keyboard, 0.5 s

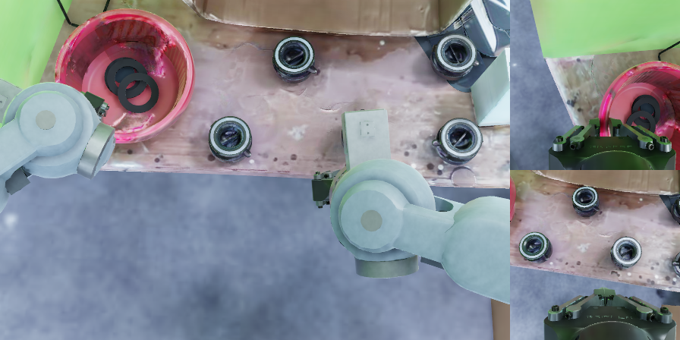R 109 1004 261, -3 94 34, 100 0 9, 0. L -222 1055 344, -6 95 31, 43 -26 86, 15. Camera 1116, 0 97 26, 100 0 0

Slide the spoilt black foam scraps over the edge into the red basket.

L> q1 z27
